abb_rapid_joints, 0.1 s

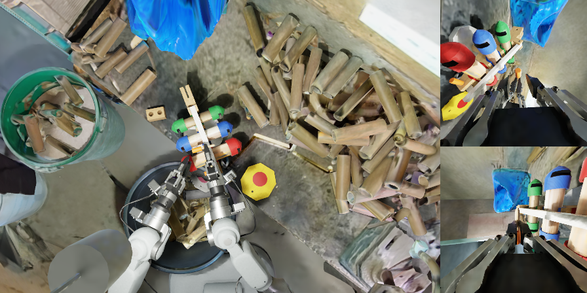R joints -55 90 -3 106 85 20 32, 601 45 278, 96 24 -17, -17 -3 -98, 8. L joints 58 -60 -17 -123 -134 -11 -42, 551 104 290, 83 -46 -32, 40 8 91, 34. Camera 518 -3 1321, 8 0 -100, -2 -100 0
T_ROB_R: MoveAbsJ [-54.6,90.5,-2.7,105.9,85.2,20.4,32.1], vmax, fine, tool0;
T_ROB_R: g_MoveTo 7.8;
T_ROB_L: MoveAbsJ [57.5,-59.8,-17.1,-122.7,-133.9,-11.4,-42.3], vmax, fine, tool0;
T_ROB_L: g_MoveTo 33.9;

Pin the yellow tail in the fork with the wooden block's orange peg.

T_ROB_R: MoveAbsJ [-54.6,90.4,-2.7,105.9,85.2,20.4,32.2], vmax, fine, tool0;
T_ROB_R: g_MoveTo 0.0;
T_ROB_L: MoveAbsJ [56.6,-60.3,-16.3,-121.8,-133.5,-11.5,-42.3], vmax, fine, tool0;
T_ROB_L: g_MoveTo 34.4;
